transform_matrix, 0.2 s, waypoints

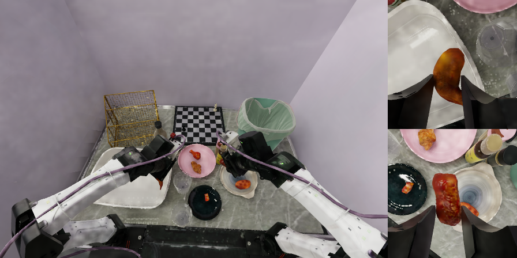R 242 -133 203, 50 40 -77, 69 -71 9, 35. L 226 151 160, 48 -17 -86, -55 -82 -15, 37. Camera -75 20 809, 63 1 -77, 4 -100 3
right matrix: 0.515 0.695 0.502 0.242 0.577 -0.714 0.397 -0.133 0.634 0.085 -0.768 0.203; gripper: 0.035
left matrix: 0.683 -0.548 0.482 0.226 -0.544 -0.823 -0.165 0.151 0.487 -0.149 -0.860 0.160; gripper: 0.037

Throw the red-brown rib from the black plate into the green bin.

right matrix: 0.551 0.642 0.534 0.265 0.555 -0.759 0.340 -0.159 0.623 0.109 -0.774 0.236; gripper: 0.031
left matrix: 0.640 -0.573 0.512 0.243 -0.555 -0.806 -0.207 0.106 0.531 -0.152 -0.834 0.169; gripper: 0.033
